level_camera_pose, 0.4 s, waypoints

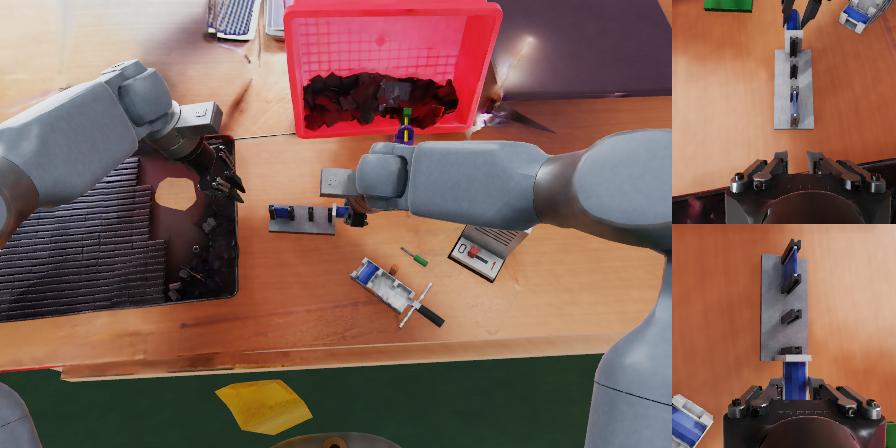R 31 848 430, -17 95 28, 5 -27 96, 26. L -180 796 441, 34 94 -2, -5 0 -100, 22. Camera 901, 1 90 43, 100 -1 0
R508712358483595528505473596026 L455699360534594498495500400022

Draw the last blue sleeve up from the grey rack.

R512711356483595526502473596000 L462701360534594498495500400022
